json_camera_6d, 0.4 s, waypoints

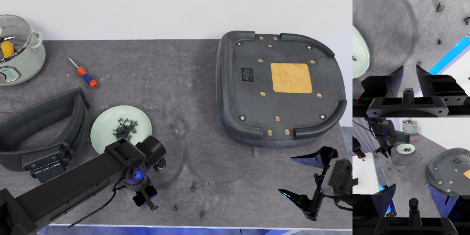R 275 140 681, -69 -8 72, 52 -75 41, 87. L -104 208 803, 1 51 86, 57 71 -42, 34. Camera 850, -2 -49 -87
{"right": {"position": [0.275, 0.140, 0.681], "rotation": [-0.508, -0.653, -0.562, 0.518, -0.753, 0.406], "gripper": 0.087}, "left": {"position": [-0.104, 0.208, 0.803], "rotation": [0.824, -0.494, 0.278, 0.567, 0.707, -0.422], "gripper": 0.034}}

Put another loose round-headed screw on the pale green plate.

{"right": {"position": [0.275, 0.140, 0.680], "rotation": [-0.504, -0.662, -0.555, 0.526, -0.745, 0.411], "gripper": 0.088}, "left": {"position": [-0.092, 0.235, 0.787], "rotation": [0.778, -0.553, 0.299, 0.628, 0.670, -0.396], "gripper": 0.034}}
